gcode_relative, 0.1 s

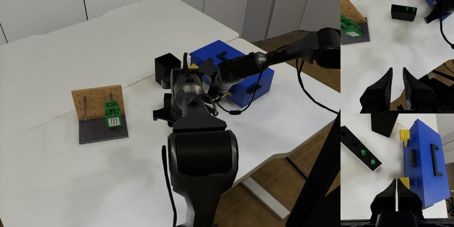R 412 -104 89, 53 -32 -78, 8 -90 42, 0. L 277 149 171, 30 -16 -94, -49 -87 0, 23. Camera -230 524 803, 61 -41 -68, -56 -83 0

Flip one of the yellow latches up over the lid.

T1 G91 G1 X0.7 Y-2.9 Z-9.0
T2 G91 G1 X0.0 Y0.0 Z0.0 A0.0 B0.0 C0.0 S24.0
